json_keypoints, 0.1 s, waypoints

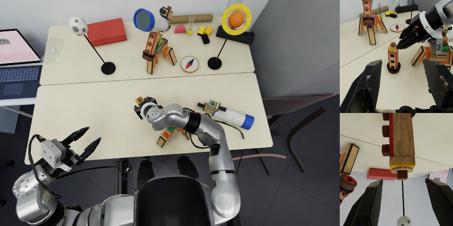R 336 101 155, 58 41 -71, -58 82 0, 48. L 202 230 262, 72 -63 -28, -66 -75 1, 47. Camera 138 0 703, 27 -1 -96, -5 -100 0
{"right": {"points": [266.2, 51.4, 239.7, 355.2, 72.8, 155.0, 315.9, 128.4, 155.1]}, "left": {"points": [115.6, 306.6, 295.2, 180.1, 205.4, 261.9, 224.2, 255.6, 261.5]}}

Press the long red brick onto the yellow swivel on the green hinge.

{"right": {"points": [267.8, 51.1, 238.7, 356.3, 73.0, 153.6, 317.0, 128.2, 153.9]}, "left": {"points": [116.1, 306.8, 295.5, 180.5, 205.5, 261.8, 225.0, 256.4, 261.5]}}
